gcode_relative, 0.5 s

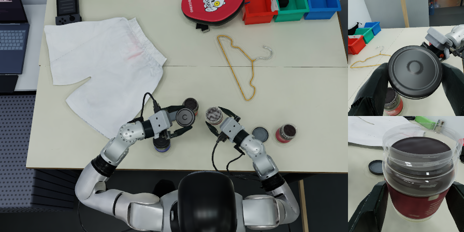R 308 -66 110, 71 66 -25, 71 -66 25, 58. L 266 33 231, 34 -92 -18, -94 -32 -15, 55. Camera -17 58 1109, 31 1 -95, -1 -100 -1

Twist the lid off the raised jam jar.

T1 G91 G1 X14.7 Y-47.7 Z-28.8 A5.1 B6.2 C-4.4 S16.7
T2 G91 G1 X11.8 Y-9.4 Z3.9 A-4.9 B9.4 C0.0 S14.2
